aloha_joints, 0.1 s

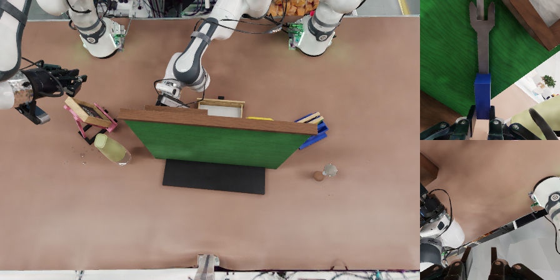R joints -119 -28 106 -90 40 53 29, 426 -383 395, -64 35 -68, -57 -81 13, 26. L joints -100 92 72 -73 13 174 -150, 533 -210 119, 90 -33 -27, -5 -71 70, 17. Camera 870 30 1042, -34 -1 -94, 0 100 -2
[-1.738, 1.603, 1.260, -1.268, 0.231, 3.039, -2.616, 0.20, -2.077, -0.493, 1.855, -1.569, 0.697, 0.922, 0.500, 0.30]

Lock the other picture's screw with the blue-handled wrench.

[-1.759, 1.585, 1.259, -1.321, 0.234, 3.060, -2.613, 0.00, -2.077, -0.493, 1.855, -1.569, 0.697, 0.922, 0.500, 0.30]
